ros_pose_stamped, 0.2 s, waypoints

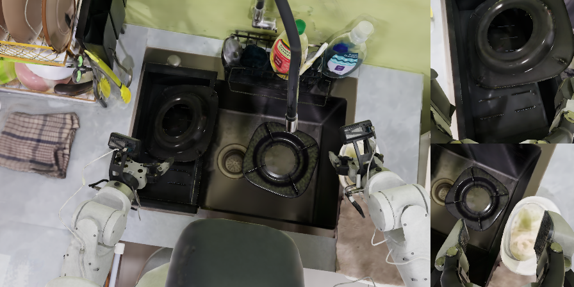R 431 -277 135, 62 24 -75, 39 -92 3, 82. L 371 213 87, 82 -23 -53, -18 -97 14, 120. Camera 161 14 1166, 23 3 -97, 14 -99 0
right_pose: {position: {x: 0.4307, y: -0.2768, z: 0.1347}, orientation: {x: -0.916, y: -0.189, z: -0.348, w: 0.058}}
right_gripper: {position: 0.0819}
left_pose: {position: {x: 0.3709, y: 0.2134, z: 0.0873}, orientation: {x: 0.873, y: -0.048, z: 0.474, w: 0.106}}
left_gripper: {position: 0.1202}

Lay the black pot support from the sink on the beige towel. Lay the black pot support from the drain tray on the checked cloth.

right_pose: {position: {x: 0.4138, y: -0.2335, z: 0.0832}, orientation: {x: -0.934, y: -0.232, z: -0.265, w: 0.053}}
right_gripper: {position: 0.0579}
left_pose: {position: {x: 0.3940, y: 0.1947, z: 0.1031}, orientation: {x: 0.900, y: -0.047, z: 0.410, w: 0.143}}
left_gripper: {position: 0.1143}
